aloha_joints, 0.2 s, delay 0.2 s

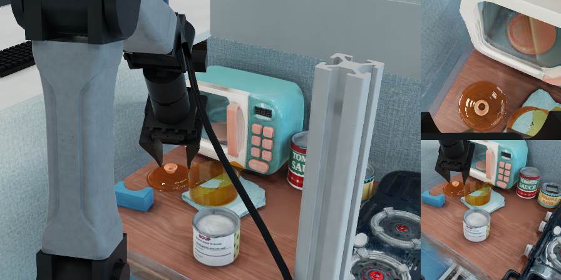R joints 25 104 63 -20 -1 -2, 351 168 57, 44 23 -87, 46 -89 -1, 46. Camera -224 -315 511, 71 51 -48, 58 -81 0
[0.439, 1.809, 1.100, -0.345, -0.022, -0.032, 0.62]

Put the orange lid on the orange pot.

[0.483, 1.817, 1.152, -0.389, -0.005, -0.001, 0.62]
